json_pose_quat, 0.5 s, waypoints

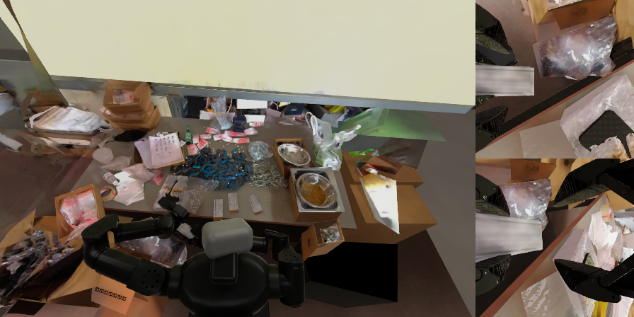R 316 254 48, 49 69 -53, 82 -57 1, 57. L 339 291 110, 14 20 -97, 83 -56 0, 77. Camera -102 -27 1261, 64 -2 -77, 0 -100 2
{"right": {"position": [0.316, 0.254, 0.048], "rotation": [0.222, -0.774, -0.407, -0.431], "gripper": 0.057}, "left": {"position": [0.339, 0.291, 0.110], "rotation": [0.056, -0.877, -0.465, -0.109], "gripper": 0.077}}

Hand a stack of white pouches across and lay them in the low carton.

{"right": {"position": [0.313, 0.259, 0.120], "rotation": [0.221, -0.778, -0.391, -0.439], "gripper": 0.044}, "left": {"gripper": 0.076}}
